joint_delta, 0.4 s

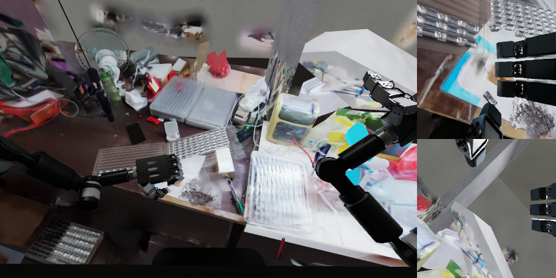R joints 115 -55 -112 -92 82 -90 -42, 526 -475 530, 97 20 -13, -21 98 -5, 114, tips -112 -40 144, -161 -173 131, -136 -195 131, -110 -214 123. L joints -130 -46 -142 -63 -63 -66 18, 465 173 23, 12 6 -99, 80 -59 6, 20, tips -112 71 126, -95 95 122, -70 112 122, -48 131 116. Torso joints 11. Base. Camera 42 1 805, 67 0 -74, 1 -100 0

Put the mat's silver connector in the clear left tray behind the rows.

Rt500500500i500500500m500500500r500501500 L504496498508500497498499t500499501i500499500m500500500r500500500 B500500500
